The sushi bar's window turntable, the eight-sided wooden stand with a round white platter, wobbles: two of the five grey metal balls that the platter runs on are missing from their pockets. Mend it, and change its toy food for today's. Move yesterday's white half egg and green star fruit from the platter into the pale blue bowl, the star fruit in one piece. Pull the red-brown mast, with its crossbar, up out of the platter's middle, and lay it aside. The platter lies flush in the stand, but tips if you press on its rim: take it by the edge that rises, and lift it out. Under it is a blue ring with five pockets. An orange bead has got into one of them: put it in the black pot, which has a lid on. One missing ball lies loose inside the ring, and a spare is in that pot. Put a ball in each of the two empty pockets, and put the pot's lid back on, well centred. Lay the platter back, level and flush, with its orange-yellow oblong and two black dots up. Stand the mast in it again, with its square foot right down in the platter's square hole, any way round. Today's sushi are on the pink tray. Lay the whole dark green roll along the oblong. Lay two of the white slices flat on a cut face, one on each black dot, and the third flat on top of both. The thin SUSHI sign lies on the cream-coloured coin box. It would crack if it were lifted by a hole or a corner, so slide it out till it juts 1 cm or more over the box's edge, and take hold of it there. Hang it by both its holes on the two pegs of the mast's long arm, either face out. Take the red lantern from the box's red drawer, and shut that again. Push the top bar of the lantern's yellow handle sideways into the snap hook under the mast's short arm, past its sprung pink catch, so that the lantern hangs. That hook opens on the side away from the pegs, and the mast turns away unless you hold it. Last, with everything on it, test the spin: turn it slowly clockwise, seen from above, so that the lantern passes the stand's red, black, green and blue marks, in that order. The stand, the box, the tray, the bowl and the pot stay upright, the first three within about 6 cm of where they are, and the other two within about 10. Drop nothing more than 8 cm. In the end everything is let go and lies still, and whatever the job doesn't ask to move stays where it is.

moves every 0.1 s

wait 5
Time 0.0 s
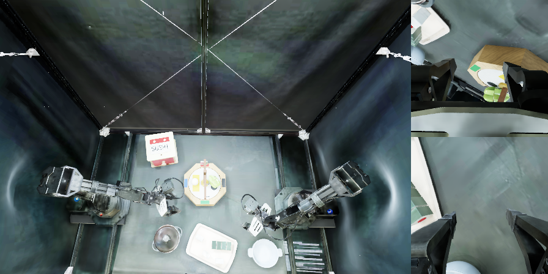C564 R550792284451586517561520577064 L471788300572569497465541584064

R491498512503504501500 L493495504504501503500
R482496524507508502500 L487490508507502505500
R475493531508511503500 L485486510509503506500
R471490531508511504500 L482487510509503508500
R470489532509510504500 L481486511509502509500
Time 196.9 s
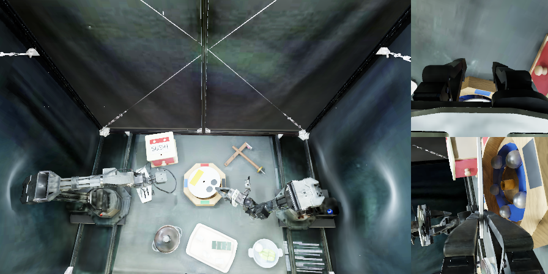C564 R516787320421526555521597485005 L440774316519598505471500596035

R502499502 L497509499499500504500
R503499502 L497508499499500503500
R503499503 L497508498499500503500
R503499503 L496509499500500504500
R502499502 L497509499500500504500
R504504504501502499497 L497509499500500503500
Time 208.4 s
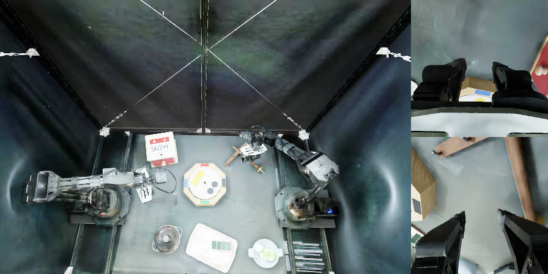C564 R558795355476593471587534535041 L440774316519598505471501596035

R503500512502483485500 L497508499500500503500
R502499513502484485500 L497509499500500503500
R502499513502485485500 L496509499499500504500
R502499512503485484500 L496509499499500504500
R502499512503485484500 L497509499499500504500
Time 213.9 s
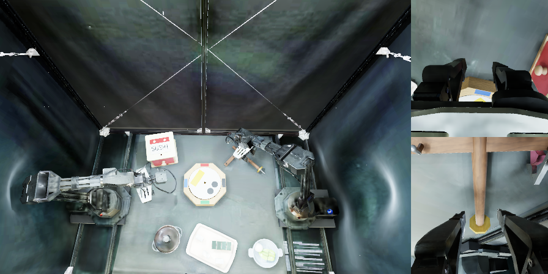C564 R566802363534592479570491571041 L440774316519598505471500596035

R510514494498500498500 L497509498499500504500
R510513494 L497509499499500503500
R510512494 L497508499500500503500
R510512495 L497509499500500504500
R510511494498501498500 L496509499500500504500
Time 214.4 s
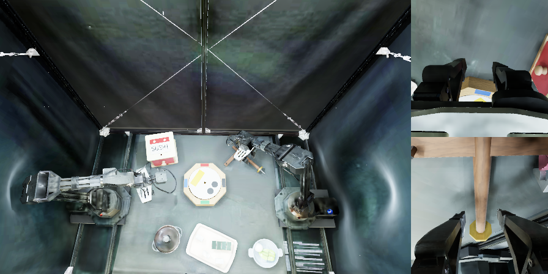C564 R567806362534592479569491571041 L440774316519598505471500596035

R510510495498501498500 L496509499499499504500
R511510496498501498500 L497508499499500503500
R510509496 L497509498499500504500
R510507496498501498500 L497509499499500503500
R508505496 L496509498499500504500
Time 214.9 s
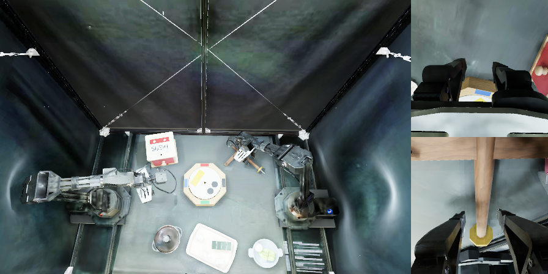C564 R568808362534592479569491572041 L440774316519598505471501596035

R508504497498501498500 L497509499500500504500
R508504497 L496509499500500504500
R508504497498501498460 L497508499499500503500
R508504497498501498460 L497509499499499503500
R507502497499501499473 L497509499499500503500
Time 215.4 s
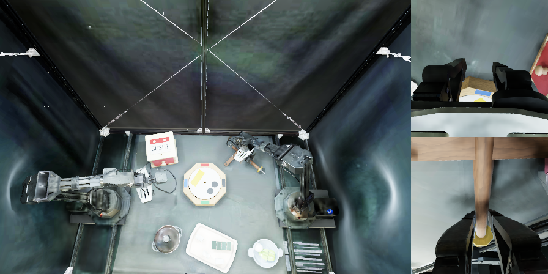C564 R568808362534591479569491572015 L440774316519598505471501596035

R505501497499500499487 L497509499500500504500
R505501496499500499487 L497508499500500503500
R505501497499500499487 L496509499500500504500
R506501497 L496509499499499504500
R506501497 L497508498499500504500
R506501497 L497509498499500504500
R505500497 L497508499499500503500
R505501496 L498508499
R505501497 L497509499499500503500
R506501497 L496509499500499504500
R505500497 L496509499500500504500
R506501497 L496509499499500504500
R505501497 L497509499499500504500
R505501497 L497509499499500503500
R506501497 L497508499499500503500
R506501497 L497508499500500503500
R505501496 L496509499500500504500
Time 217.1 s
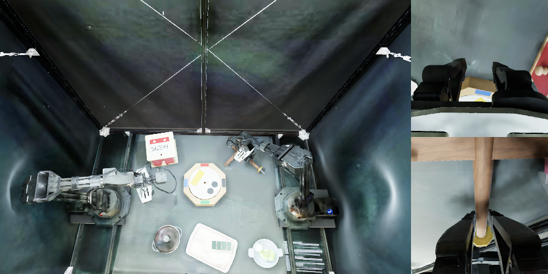C564 R568808362534591479569491572015 L440774316519598505471501596035

R506501497 L496509499500500504500
R505501497 L496509499499500504500
R506501497 L497508499499499503500
R505501497 L496509499499499504500
R506501496 L497509499499499504500
R506501496 L497509499499500503500
R505501498 L497509499500500503500
R506501497 L497509499500500504500
R506501497 L496509499500500504500
R506501497 L496508499499500504500
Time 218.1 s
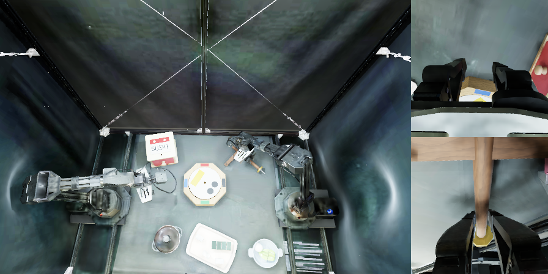C564 R568808362534591479569491571015 L440774316519598505471500596035

R506501496 L497508499499500504500
R506501497 L496509498499500504500
R509487495 L497508498499500503500
R512473493497500498490 L497509498499500503500
R507466493498500502490 L497509499500500503500
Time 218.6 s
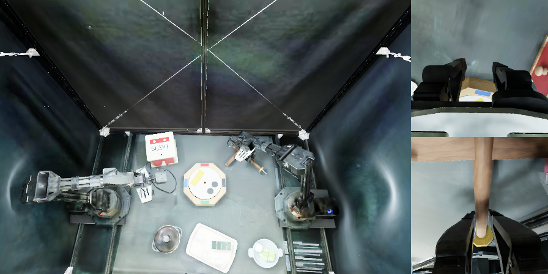C564 R569804360535591477569491572015 L440774316519598505471501596035

R501468494500501507490 L498508499500500503500
R496475494502501514490 L497508499499500503500
R493480494502501518490 L496509499499500504500
R490484494504501520490 L497509499500500504500
R490486493504501521490 L496509499500500504500
